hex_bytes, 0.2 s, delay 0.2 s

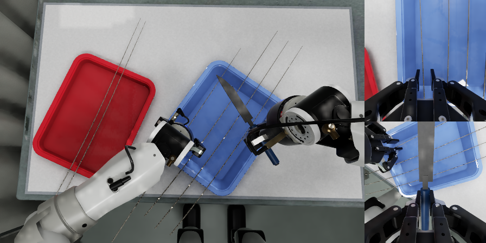R 150 599 69, -18 98 0, 82 15 55, 16. L 1 760 84, 15 96 22, 81 0 -59, 22. Camera 837, -1 99 15, 100 1 0

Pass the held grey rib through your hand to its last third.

800800800800800800FFF8618048257FA7A47FEBCD
